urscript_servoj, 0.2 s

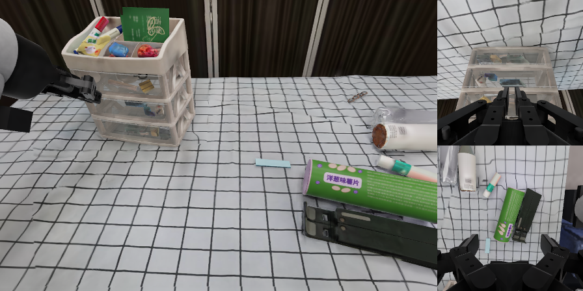R joints -1 -40 0 -153 0 112 45, 332 -252 315, -1 0 -100, -100 1 1, 85. L joints -64 -40 89 -155 140 169 47, 444 261 174, 68 -16 -71, 23 97 0, 10. Camera 78 27 378, 74 2 -67, 0 -100 -3
servoj([-0.0126, -0.7026, 0.0067, -2.6687, 0.0063, 1.9631, 0.7910]) # right
rq_move(0) # right
servoj([-1.1167, -0.6898, 1.5502, -2.7050, 2.4425, 2.9556, 0.8178]) # left
rq_move(226) # left

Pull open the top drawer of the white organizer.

servoj([-1.1376, -0.6986, 1.5629, -2.7017, 2.4550, 2.9439, 0.8002]) # left
rq_move(225) # left
